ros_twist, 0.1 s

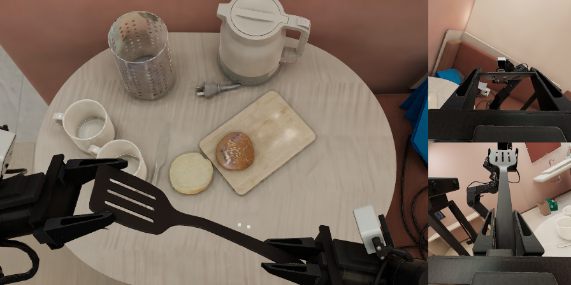R 146 -65 389, 11 96 24, 87 2 -49, 25. L 200 122 496, 15 -96 25, -87 -1 49, 74. Camera 73 9 1004, 34 0 -94, 1 -100 0

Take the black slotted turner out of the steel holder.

right_twist: {linear: {x: -0.012, y: 0.000, z: -0.002}, angular: {x: 0.00, y: 0.00, z: 0.00}}
right_gripper: {position: 0.000}
left_twist: {linear: {x: 0.003, y: 0.001, z: 0.004}, angular: {x: 0.02, y: 0.00, z: 0.03}}
left_gripper: {position: 0.034}
